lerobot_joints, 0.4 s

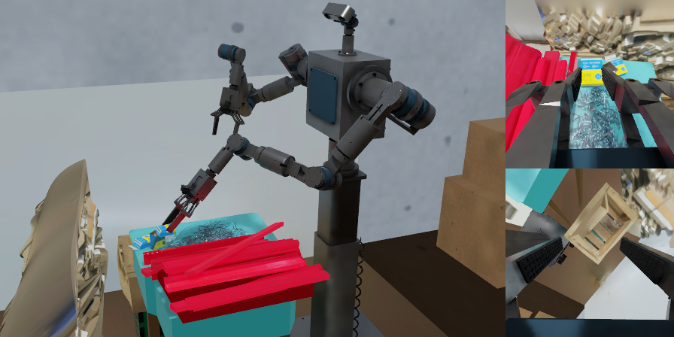R joints 143 -48 -94 -118 71 142 2, 339 -409 223, 23 3 -97, 59 -80 11, 93. L joints -123 -105 149 -67 18 78 -68, 680 81 98, 68 4 -74, 9 -100 2, 34. Camera 982 1739 908, -32 -88 -34, -94 34 0
{"right_j1.pos": 143.2, "right_j2.pos": -47.8, "right_j3.pos": -94.0, "right_j4.pos": -117.6, "right_j5.pos": 70.7, "right_j6.pos": 141.9, "right_j7.pos": 1.6, "right_grip.pos": 100, "left_j1.pos": -123.0, "left_j2.pos": -105.3, "left_j3.pos": 149.4, "left_j4.pos": -67.0, "left_j5.pos": 17.7, "left_j6.pos": 78.1, "left_j7.pos": -68.1, "left_grip.pos": 36}

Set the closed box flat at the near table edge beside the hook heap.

{"right_j1.pos": 143.2, "right_j2.pos": -47.8, "right_j3.pos": -94.0, "right_j4.pos": -117.6, "right_j5.pos": 70.7, "right_j6.pos": 141.9, "right_j7.pos": 1.6, "right_grip.pos": 100, "left_j1.pos": -123.3, "left_j2.pos": -103.0, "left_j3.pos": 152.3, "left_j4.pos": -82.5, "left_j5.pos": 11.0, "left_j6.pos": 83.5, "left_j7.pos": -56.3, "left_grip.pos": 25}
